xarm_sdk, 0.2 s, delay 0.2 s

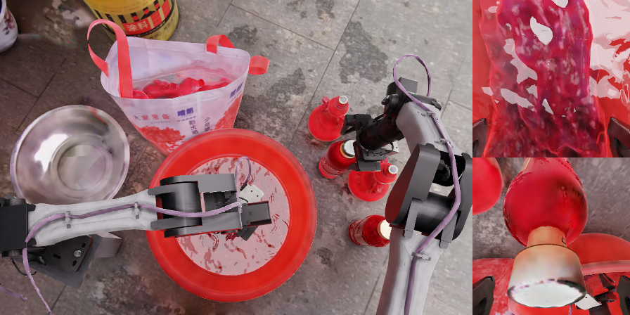R 455 -206 231, -19 28 -94, -87 -49 3, 90. L 212 1 65, 18 -1 -98, -27 -96 -4, 90. Camera 119 -40 1146, 22 9 -97, 39 -92 0
right.set_servo_cartesian([455.3, -205.8, 231.0, 178.1, 19.7, -61.1])
right.set_gripper_position(850)
left.set_servo_cartesian([211.5, 1.3, 64.5, -177.8, -10.0, -16.2])
left.set_gripper_position(850)

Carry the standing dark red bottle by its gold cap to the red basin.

right.set_servo_cartesian([459.2, -199.8, 216.1, 179.6, 18.7, -60.9])
left.set_servo_cartesian([216.3, -6.8, 33.8, -179.2, -10.8, -19.1])
